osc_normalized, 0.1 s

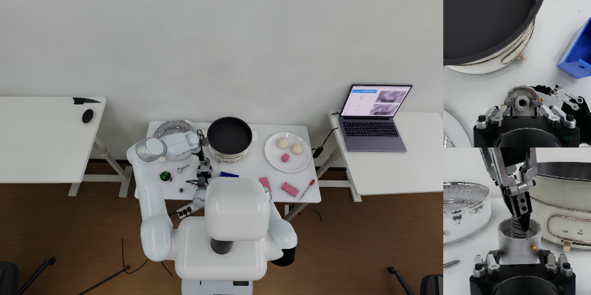R 567 100 37, 91 -2 -42, -3 -100 0, 64. L 569 99 98, 8 -22 -97, -94 -33 0, 24. Camera -128 10 1465, 50 -1 -86, 0 -100 1

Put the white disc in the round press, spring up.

[0.000, 0.000, 0.000, 0.000, 0.000, 0.000, 0.44, -0.003, 0.002, -0.008, 0.000, 0.000, 0.000, 1.00]
